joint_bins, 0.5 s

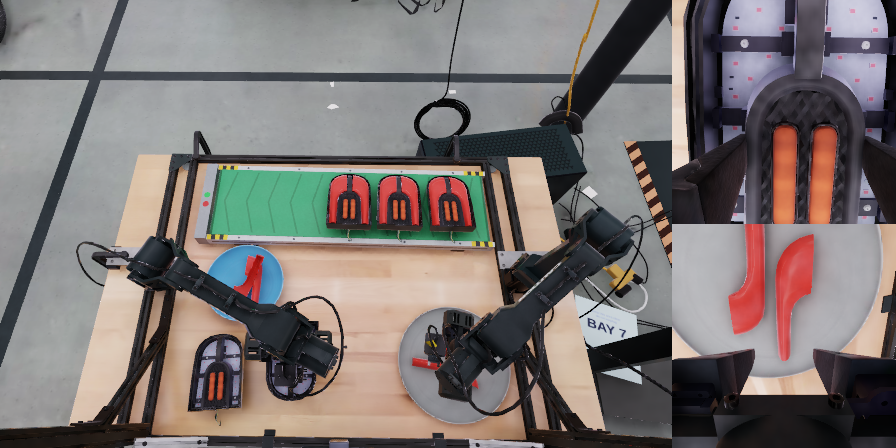R joints 43 91 59 -50 3 54, -199 -234 84, -5 18 -98, -98 18 9, 60. L joints -26 119 100 -70 1 64, -183 103 93, -2 0 -100, 1 100 0, 59. Camera -299 3 1034, 41 1 -91, 1 -100 0

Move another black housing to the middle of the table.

128 128 128 128 128 128 190 131 130 132 126 128 114 56
